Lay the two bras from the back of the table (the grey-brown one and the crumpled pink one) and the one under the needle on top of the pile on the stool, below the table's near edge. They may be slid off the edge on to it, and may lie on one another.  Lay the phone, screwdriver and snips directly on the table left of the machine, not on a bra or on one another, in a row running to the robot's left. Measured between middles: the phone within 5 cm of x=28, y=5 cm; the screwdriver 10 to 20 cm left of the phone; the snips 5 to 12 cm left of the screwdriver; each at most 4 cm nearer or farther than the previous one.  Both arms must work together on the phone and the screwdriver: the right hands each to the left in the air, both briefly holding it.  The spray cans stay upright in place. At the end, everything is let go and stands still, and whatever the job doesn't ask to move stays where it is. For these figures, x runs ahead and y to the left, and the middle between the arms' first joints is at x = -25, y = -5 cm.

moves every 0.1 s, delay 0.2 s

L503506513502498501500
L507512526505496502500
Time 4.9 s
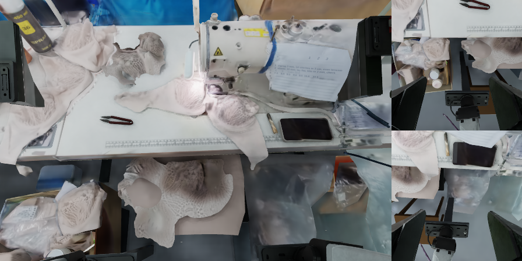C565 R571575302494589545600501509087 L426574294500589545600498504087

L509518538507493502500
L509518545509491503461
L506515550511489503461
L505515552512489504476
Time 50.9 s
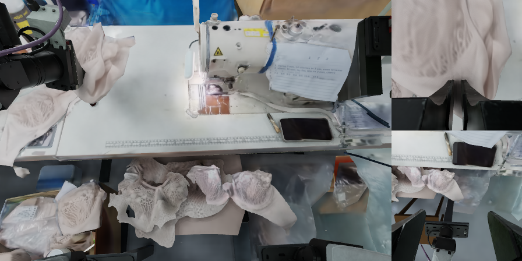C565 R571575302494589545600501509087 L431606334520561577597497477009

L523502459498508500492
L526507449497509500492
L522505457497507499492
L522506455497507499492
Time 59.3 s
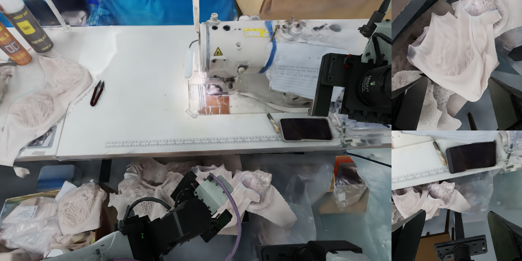C565 R568593303512585552599496484087 L508648268559563550566497425086

R504508515517521497500 L481466503497515505500
R505509515517521497500 L481465505497517505500
R506508514517520497500 L481469503496517505500
R505507514517521496500 L480472505496518505500
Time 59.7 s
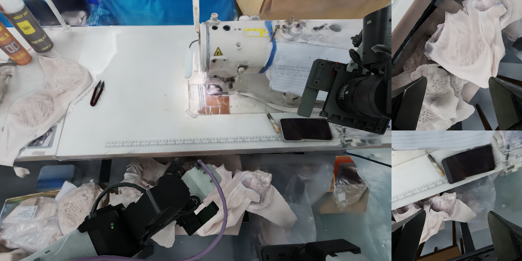C565 R568598305522580556596495471087 L501640271560566546561499421086

R505507515518522496500 L479475507495520504500
R505506513517520497500 L481478507496519503500
R506508513517521497500 L482481510496520501500
R506508513517521497500 L482487511496522501500
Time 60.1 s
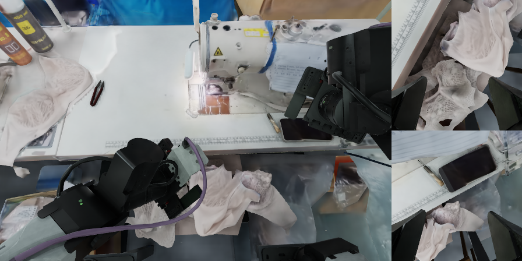C565 R567606307534573559589495455087 L491630279561568539553500415086

R504510512516520496500 L481490515495521501500
R505513512515520496500 L482490516496522500500
R505515511514521496500 L483488517497523499500
R505515511514521496500 L483489517497522498500
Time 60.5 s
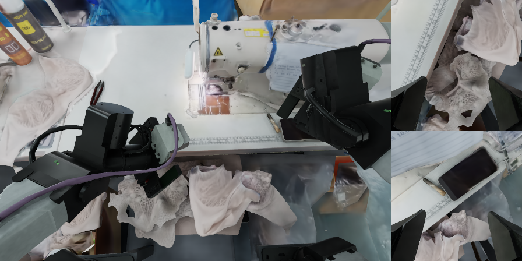C565 R567610309545566560581498441087 L482627288564571531543500410086

R505514510514521496500 L482489517496522498500
R505515509515520496500 L482490516496521498500
R506514507515520495500 L482490515495521497500
R506515506514520495500 L482490514495520497500
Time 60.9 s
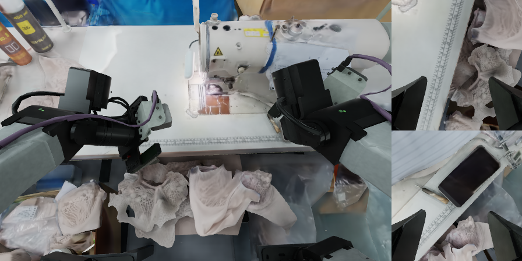C565 R566617311556560557571501429087 L473625300566572522529502404086

R506515507514520495500 L482490512494520497500
R506515506514520495500 L483490511493519497500
R506512506514519494500 L484490509492517496500
R505508505513517494500 L487491504491516496500
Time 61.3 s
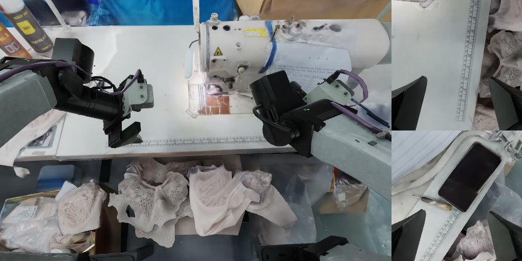C565 R566624313566555552558506419087 L464623312567573513514505401086

R505503505512515494500 L490492499490514495500
R506499503511512494500 L494492494490512495500
R507498501508510494500 L497493491489509495500
R507496499505507493500 L501494486489506495500
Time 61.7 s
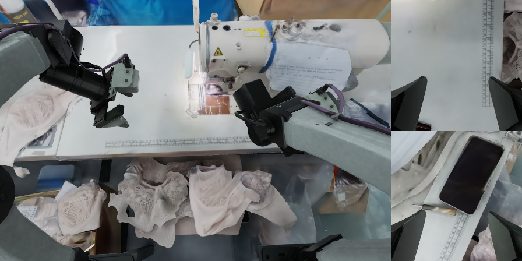C565 R565630315574549546546514412087 L457622322567574505501506400086

R506498500505508493500 L505495483489504495500
R505499500504508493500 L507496481489502495500
R505501499504508492500 L507495483490501496500
R506501498503508492500 L507496485490501496500
